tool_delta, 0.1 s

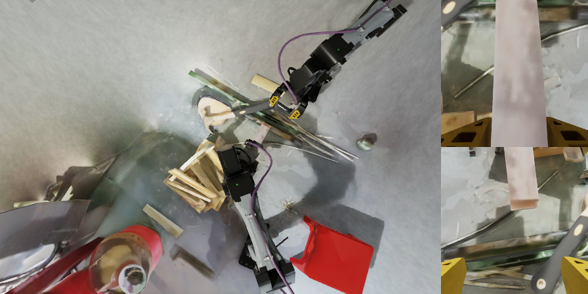R 231 784 268, -35 81 -47, -80 0 60, 71. L 101 826 93, 34 82 45, 85 -6 -52, 36. Camera 1007, 0 99 16, 100 0 0

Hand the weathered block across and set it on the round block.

R500500500500500500501 L537500529499508511464
